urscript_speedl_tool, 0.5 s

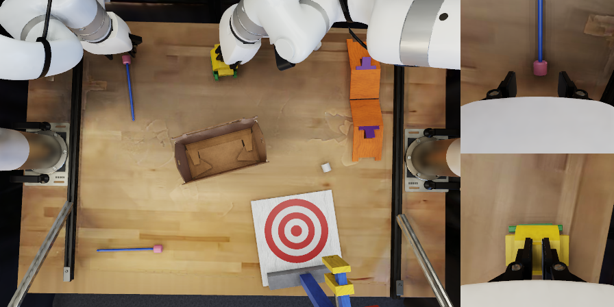R -18 758 274, -34 94 -4, -14 -1 99, 10. L -289 795 292, 0 100 0, -100 0 -10, 54. Camera 860, 0 100 3, 100 0 0

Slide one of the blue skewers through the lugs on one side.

speedl(in_tool([-0.001, 0.000, 0.001, 0.00, 0.00, 0.00]), a=5) # right
rq_move(255) # right
speedl(in_tool([-0.001, 0.002, 0.000, -0.01, 0.01, -0.01]), a=5) # left
rq_move(104) # left
